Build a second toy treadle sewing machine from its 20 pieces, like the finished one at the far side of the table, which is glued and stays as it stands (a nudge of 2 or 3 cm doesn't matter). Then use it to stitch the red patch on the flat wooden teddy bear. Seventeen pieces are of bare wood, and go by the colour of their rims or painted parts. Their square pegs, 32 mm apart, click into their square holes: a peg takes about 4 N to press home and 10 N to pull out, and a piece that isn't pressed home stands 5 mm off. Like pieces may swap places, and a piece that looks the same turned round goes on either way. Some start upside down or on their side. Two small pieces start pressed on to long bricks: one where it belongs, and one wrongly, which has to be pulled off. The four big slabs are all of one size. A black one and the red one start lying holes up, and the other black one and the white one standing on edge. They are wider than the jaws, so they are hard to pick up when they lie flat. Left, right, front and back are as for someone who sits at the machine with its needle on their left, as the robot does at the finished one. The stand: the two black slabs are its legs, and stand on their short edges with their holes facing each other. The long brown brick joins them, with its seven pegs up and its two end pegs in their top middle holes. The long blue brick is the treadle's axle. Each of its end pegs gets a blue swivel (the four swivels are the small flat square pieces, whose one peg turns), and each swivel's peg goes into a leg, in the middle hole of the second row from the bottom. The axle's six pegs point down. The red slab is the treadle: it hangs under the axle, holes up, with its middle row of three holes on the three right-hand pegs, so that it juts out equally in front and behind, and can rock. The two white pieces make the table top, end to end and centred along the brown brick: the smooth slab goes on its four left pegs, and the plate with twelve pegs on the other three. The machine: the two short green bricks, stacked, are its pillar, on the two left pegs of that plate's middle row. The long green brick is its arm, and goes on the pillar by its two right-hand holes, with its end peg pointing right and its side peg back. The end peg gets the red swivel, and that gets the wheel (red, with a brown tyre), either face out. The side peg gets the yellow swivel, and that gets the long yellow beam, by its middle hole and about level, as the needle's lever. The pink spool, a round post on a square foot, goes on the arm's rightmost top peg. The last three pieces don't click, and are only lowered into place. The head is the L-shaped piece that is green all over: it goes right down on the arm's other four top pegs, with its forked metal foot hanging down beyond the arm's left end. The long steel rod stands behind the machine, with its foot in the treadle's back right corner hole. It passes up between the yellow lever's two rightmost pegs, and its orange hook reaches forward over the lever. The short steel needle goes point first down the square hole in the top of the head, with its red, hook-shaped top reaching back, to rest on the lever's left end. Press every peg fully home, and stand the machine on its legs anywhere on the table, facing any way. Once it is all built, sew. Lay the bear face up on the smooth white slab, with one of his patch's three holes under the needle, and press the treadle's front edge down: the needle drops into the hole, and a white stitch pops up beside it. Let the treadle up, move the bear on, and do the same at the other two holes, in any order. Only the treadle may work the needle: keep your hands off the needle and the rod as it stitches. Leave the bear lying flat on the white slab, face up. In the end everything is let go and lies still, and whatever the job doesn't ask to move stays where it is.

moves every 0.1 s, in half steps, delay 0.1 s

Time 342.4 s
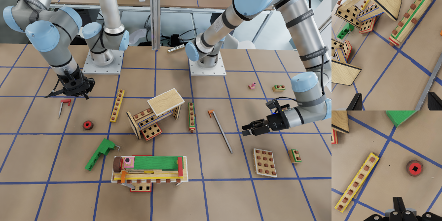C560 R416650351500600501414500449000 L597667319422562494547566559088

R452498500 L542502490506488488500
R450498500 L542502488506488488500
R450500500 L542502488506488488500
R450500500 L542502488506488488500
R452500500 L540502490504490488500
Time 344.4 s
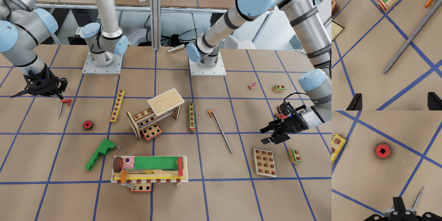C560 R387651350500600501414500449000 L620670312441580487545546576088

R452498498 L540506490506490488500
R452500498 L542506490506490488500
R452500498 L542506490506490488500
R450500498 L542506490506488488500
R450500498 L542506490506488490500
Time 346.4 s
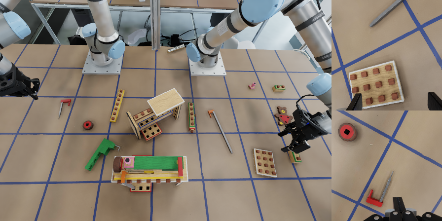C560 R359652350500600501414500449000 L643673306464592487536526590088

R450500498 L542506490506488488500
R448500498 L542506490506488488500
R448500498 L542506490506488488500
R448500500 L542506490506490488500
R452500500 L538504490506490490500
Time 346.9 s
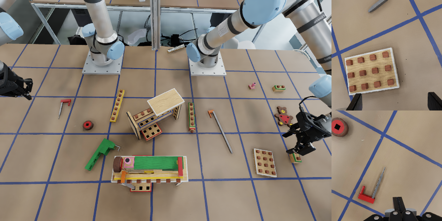C560 R352652350500600501414500449000 L649673305470595488532522592088

R464498500 L540504490506490488500
R476498498 L542506488508488488500
R486498498 L546506488508488486500
R492498498 L548506488508486486500
R494498498 L548506488508486486500
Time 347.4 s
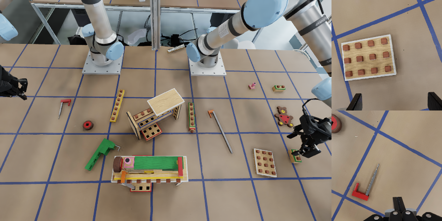C560 R347653350500600501414500449000 L656674303478597490527516595088

R496498500 L550506486508486486500
L542506488506488488500
L542506488506488488500
L542508488506488488500
L544508488508488488500
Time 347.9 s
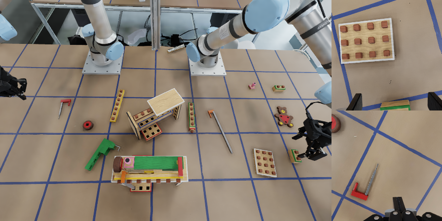C560 R346653350500600500414500449000 L662675301485599492521511597088

L546508488508488488500
L546508488508488488500
L542508490508488488500
L540508492506490488500
L530506494504492490500
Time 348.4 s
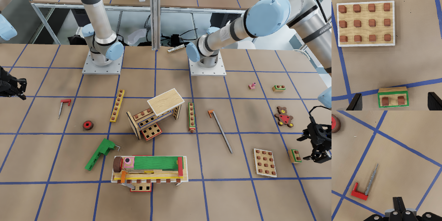C560 R346652350500600500414500449000 L669676299491599495516506598088

L526510494504494492500
L522514494504494494500
L520516494504494494500
L518518494502494496500
L516516496502496496500
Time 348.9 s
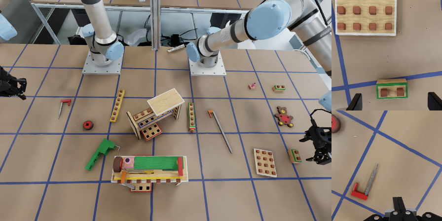C560 R346652350500600500414500449000 L673678299495600497513503599088

L516516496502496496500
L514514496
L514514496
L512512496502498496500
L510512498
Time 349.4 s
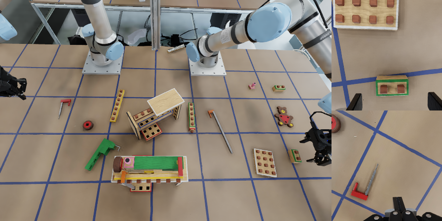C560 R346652350500600500414500449000 L675680298497600498511502599088

L510510498
L508510498502498498500
L508508498
L506508498502496498500
L506508498
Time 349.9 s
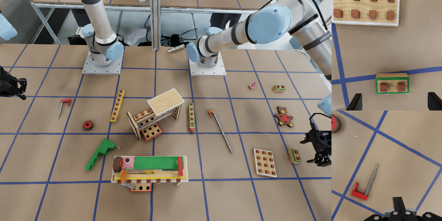C560 R346652350500600500414500449000 L676681298498600499510501599088

L506508498
L506508498
L506508498
L506508498500498498500
L508508498
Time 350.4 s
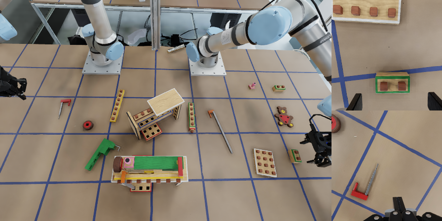C560 R346652350500600500414500449000 L677682297499600499509501600088

L508508498
L508508498502498498500
L506506500
L504504500
hold
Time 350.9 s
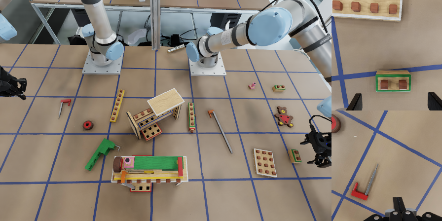C560 R346652350500600500414500449000 L678683297500600500508501600088

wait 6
L500510500
L498520500500502500500
L498528500
L496530502
L496530502
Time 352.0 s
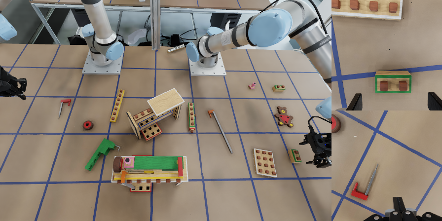C560 R346652350500600500414500449000 L678685297500600500508500600088

L498530502
L498530500
L500528500
L500526500
L500524500
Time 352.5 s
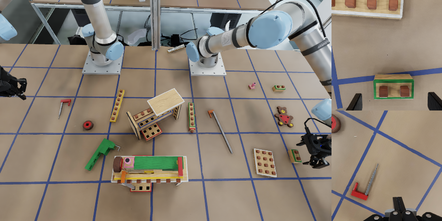C560 R346652350500600500414500449000 L677689297500600500509500600088

L500522500
L500520500
L500518500
L500516500
L500514502
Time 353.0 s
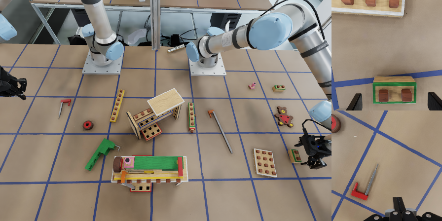C560 R346652350500600500414500449000 L677692297500600500509500600088

L500512502
L500512502
L500512500
L500510500
L500510500
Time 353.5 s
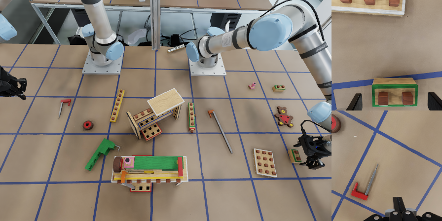C560 R346652350500600500414500449000 L677694297500600500509500600088

L500510500
L500510502
L500510502
L500510502
L500510500
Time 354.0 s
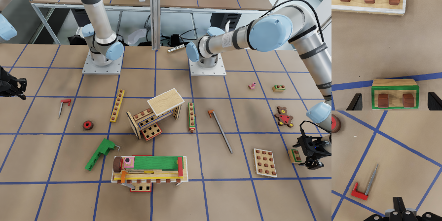C560 R346652350500600500414500449000 L677695297500600500509500600088

L500510500
L500510500
L500508500
L500506500
L500504500
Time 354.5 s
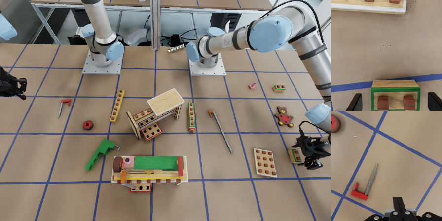C560 R346652350500600500414500449000 L677696297500600500509500600088

L500504502500502500460
L500502502500502500460
L500502502500502500460
hold
L500500500500500500460
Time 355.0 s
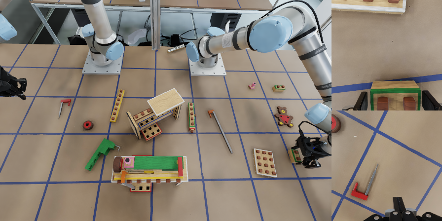C560 R346652350500600500414500449000 L677697297500600500510500600064

L500498500500500500460
L500498500500500500460
L500498500500500500460
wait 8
L500482500
L500468500
L480450500
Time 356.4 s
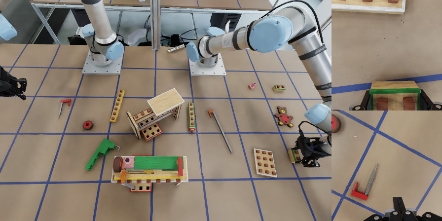C560 R346652350500600500414500449000 L677697297500600500510500600064

L460434498
L450440498498502498490
L444452498
L446464500
L450472498
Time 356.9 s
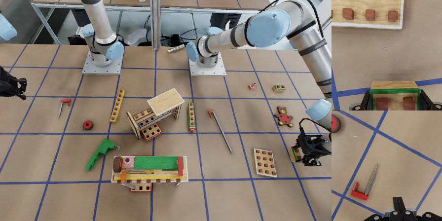C560 R346652350500600500414500449000 L671690298500600500511500599064

L452476498500502500490
L452478498
L454478498
L452480500500502500490
L452482500
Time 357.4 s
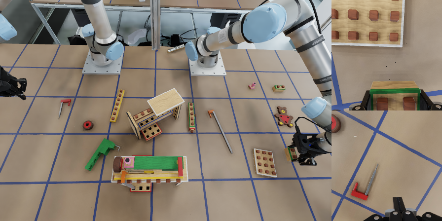C560 R346652350500600500414500449000 L665688298500600500512500599064

L452482500498504500490
L452482498
L452482498
L450482498
L452484498
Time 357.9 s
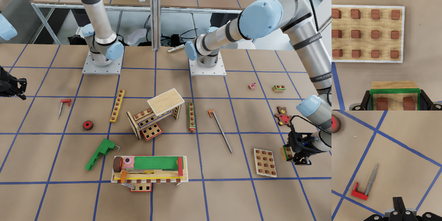C560 R346652350500600500414500449000 L657686298500600500513500599064

L452484498500502500490
L452486498
L452486498
L452486498
L454486498500502500490
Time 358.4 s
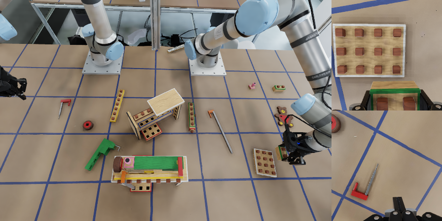C560 R346652350500600500414500449000 L650685298500600500514500599064

L456486498
L460488498
L464488500
L472490500
L476496498
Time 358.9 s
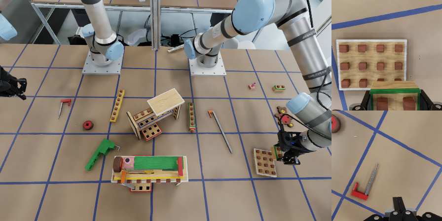C560 R346652350500600500414500449000 L644684298499600501515499599064

L480500498498502498490
L482504498
L484506498
L486506498
L486506498
